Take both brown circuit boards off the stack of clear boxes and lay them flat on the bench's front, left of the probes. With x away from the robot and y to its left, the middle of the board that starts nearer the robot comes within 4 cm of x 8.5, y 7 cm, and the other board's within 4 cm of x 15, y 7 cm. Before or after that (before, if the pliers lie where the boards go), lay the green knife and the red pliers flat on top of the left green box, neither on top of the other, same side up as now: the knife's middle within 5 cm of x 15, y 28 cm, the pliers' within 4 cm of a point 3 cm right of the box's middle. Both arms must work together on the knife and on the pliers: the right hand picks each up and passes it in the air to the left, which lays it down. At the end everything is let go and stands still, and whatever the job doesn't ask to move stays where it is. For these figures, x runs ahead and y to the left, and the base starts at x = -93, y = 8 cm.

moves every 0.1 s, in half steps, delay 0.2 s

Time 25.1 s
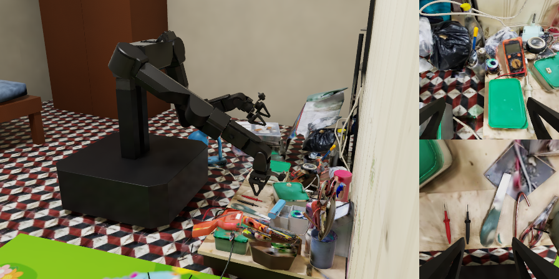C520 R550695616495600503458500409059e484616639 L572646717581555480467515407099e470648764

R525484486 L506480500500498494500e520516497
R508510493 L506478500499498492500e518516495
R501520497 L507480497499500492500
R494526490e496518491 L505482496
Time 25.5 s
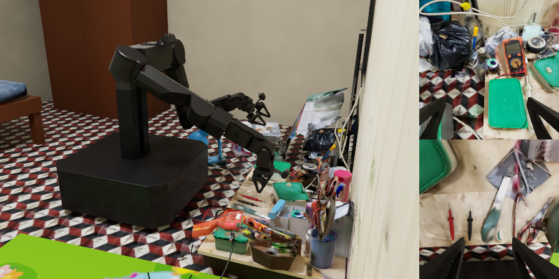C520 R553691616493600504460501409059e486617638 L572646717581556480467515407099e471651764

R494508485501500504500e502508489 L506482498
R495504481 L505480496
R497506486 L503480497
R505488492501502504500 L506478498
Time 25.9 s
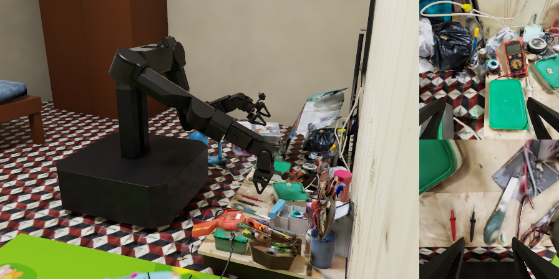C520 R552694617491600505462501408059e485620637 L572646717581555481467516407099e472653764

R505490492 L506478498
R512498487 L505478496
R503508490 L505482496
R499508492 L503484497
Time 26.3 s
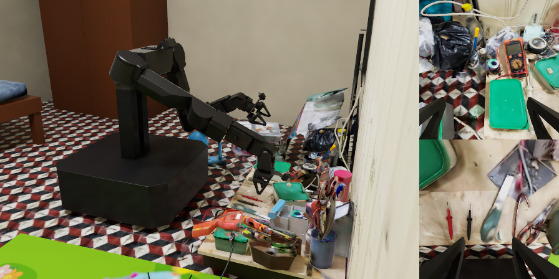C520 R552693616489599505461501408059e486620637 L572645717581555481467516407099e473655764

R500502496 L503482497
R500500496e496502491 L503480497
R501498497e496502491 L503480497
R502498495 L503480497
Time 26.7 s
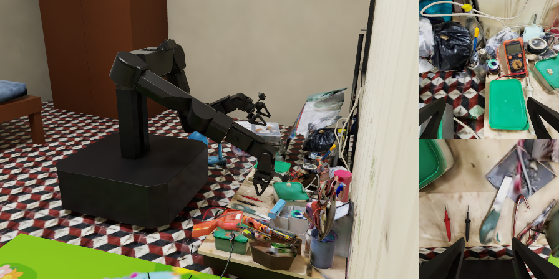C520 R552694615489599506461501408059e486621637 L572646717581555481467516407099e474656763

R502498495 L503480497
R504498499 L504484499
R503498497 L502490499
R503498497
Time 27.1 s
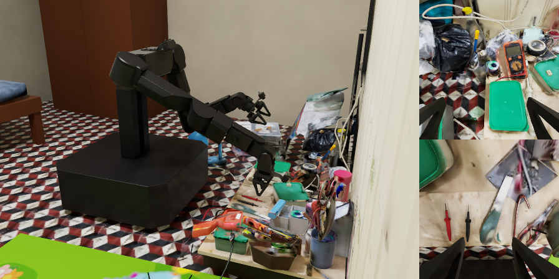C520 R552694615489599506461501408059e486621636 L572644717582554480467516407099e474656763

R504496499
R504496499
R504496499
R504496499
R504496499
R504496500
R504498500
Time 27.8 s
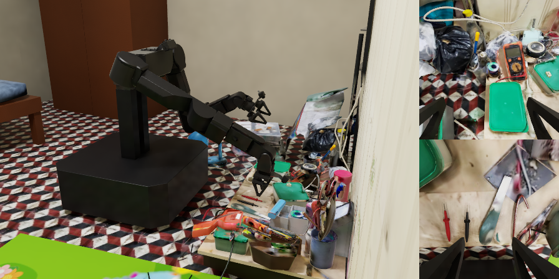C520 R552694615489599505460500408059e486621636 L572643717582553480467516407099e474656763

hold
R501500504
R501500504
Re501502502
R499504503e500502500
R494506502501502502500e497504499
R489510500e495508498
R485514499500502504500e492510495
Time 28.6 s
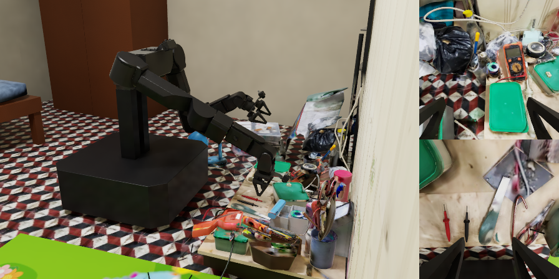C520 R552694614489599505460500408059e486621636 L572643717582553480467516407099e474656763

R482518503504504505500e491512493
R477522496502502506500e488516490
R470526490498504507500e484518487
R467526481495504508500e483520485
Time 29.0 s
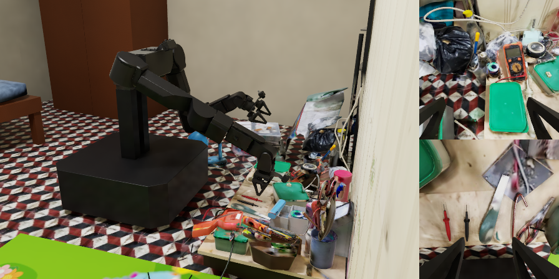C520 R552694615488599506458500409059e486621636 L572643717582553480467516407099e474656763

R468524478495502508500e483518483
R471522479498504505500e482518481
R474518476498504505500e483518479
R481516484501502502500e485516484
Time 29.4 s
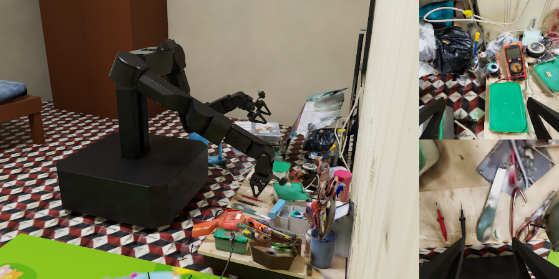C520 R548696614484599504456497410059e484623634 L572643717582553480467516407099e474656763

R491514505508508499500e489512487
R496508506e488510485
R495502481489496500500e490510485
R502500495e488510485
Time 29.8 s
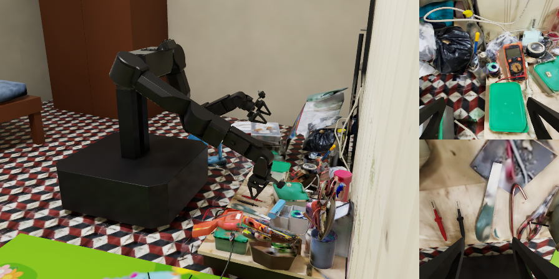C520 R546697613483598507453498412059e483624631 L572643717582553480467516407099e474656763

R516500535516502492500e492506484
R504498494489490500500e493506488
R511500524504494494500e492506490
R514496518500490496500e494504490
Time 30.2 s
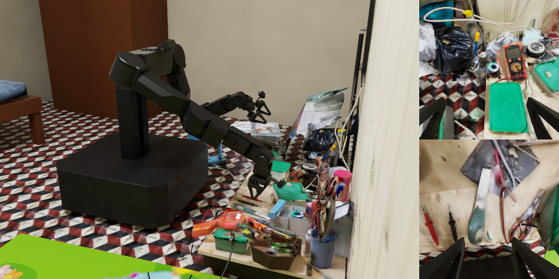C520 R547697611484599503454495412059e482624629 L572643717582553480467516407099e474656763

R515498539510494494500e496502491
R509496512495492498500e497502493
R513494529505492496500e497502493
R511494524503492497500e498500494
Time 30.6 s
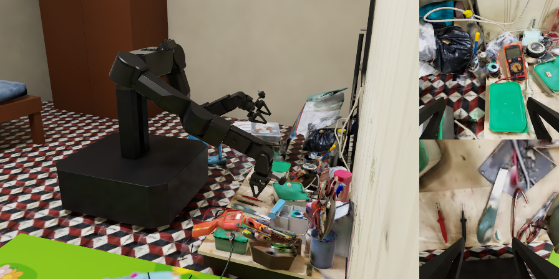C520 R549696616487599504457498410059e482624628 L572643717582553480467516407099e474656763

R507496519503494497500e497502493
R506498517503494497500e498502494
R503500514e499502496
R500502506e499502496
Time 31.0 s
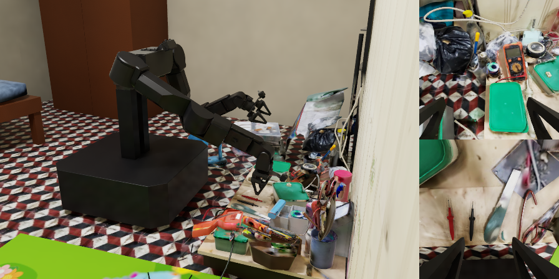C520 R551695620489599504461500408059e482624628 L572643717582553480467516407099e474656763

R500504504
hold
R499502496
R499502496
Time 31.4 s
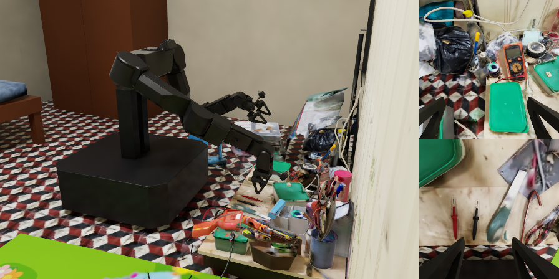C520 R552695621489599505462501407059e482624628 L573643717582553480467516407099e474656763

R499502496
hold
R504492499
R507484497
R523458498
R532440499499500496500
R544418498498500494500
R547406499500496496500
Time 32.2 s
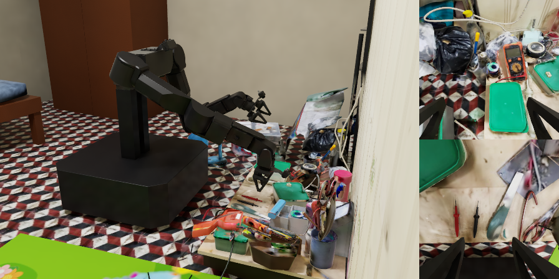C520 R554690621489599505461500408059e484621627 L573643717582553480467516407099e474656763

R543414490
R538428494498500494500
R523458498e515470501
R513476506
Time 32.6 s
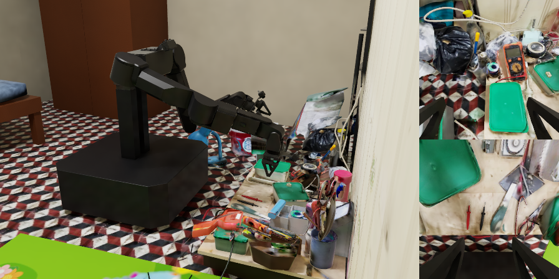C520 R562672619492600504463501407059e488613625 L572643717582553480467516407099e474656763

R506490500
R503498503
hold
R500502504
